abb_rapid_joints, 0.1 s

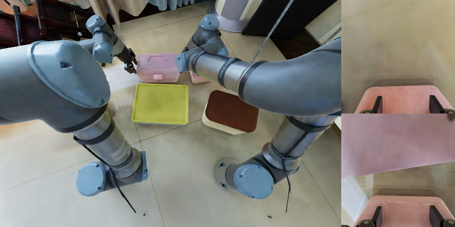R joints -63 -120 -98 -43 108 117, 610 -46 73, 0 34 -94, -100 -2 0, 63. L joints -76 -114 -103 -58 71 283, 603 226 71, 0 -33 -94, 100 3 -1, 63. Camera 79 7 766, 31 1 -95, 1 -100 0
T_ROB_R: MoveAbsJ [-62.9,-119.7,-98.1,-43.2,107.8,117.2], vmax, fine, tool0;
T_ROB_R: g_MoveTo 63.2;
T_ROB_L: MoveAbsJ [-75.9,-114.1,-102.5,-58.2,70.9,283.1], vmax, fine, tool0;
T_ROB_L: g_MoveTo 63.4;

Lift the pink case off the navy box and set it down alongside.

T_ROB_R: MoveAbsJ [-62.7,-120.1,-98.2,-42.5,108.1,117.3], vmax, fine, tool0;
T_ROB_R: g_MoveTo 63.4;
T_ROB_L: MoveAbsJ [-76.0,-114.6,-102.7,-57.6,70.7,283.2], vmax, fine, tool0;
T_ROB_L: g_MoveTo 62.6;
